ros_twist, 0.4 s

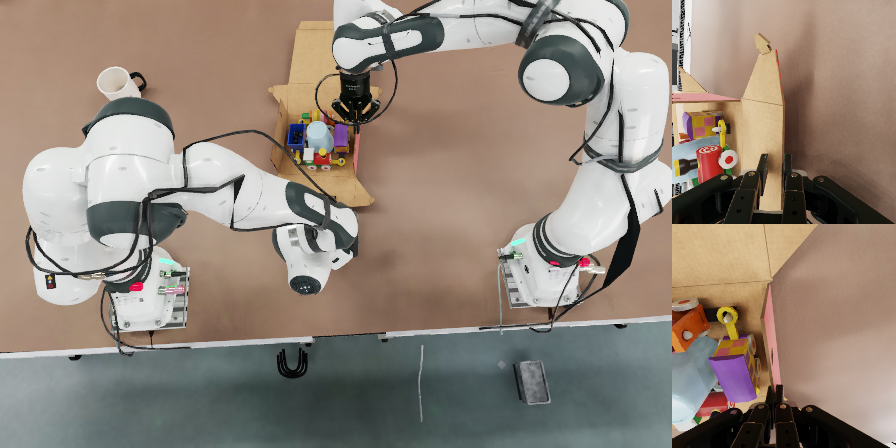R 347 -61 110, -45 -3 -89, -19 -97 13, 4. L 170 19 21, 77 -19 -61, -62 2 -78, 19. Camera -255 16 1139, 31 0 -95, -6 -100 -1

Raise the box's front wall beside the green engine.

right_twist: {linear: {x: -0.003, y: -0.007, z: -0.011}, angular: {x: 0.04, y: 0.00, z: 0.02}}
right_gripper: {position: 0.000}
left_twist: {linear: {x: 0.011, y: -0.001, z: 0.012}, angular: {x: 0.08, y: 0.23, z: -0.03}}
left_gripper: {position: 0.019}
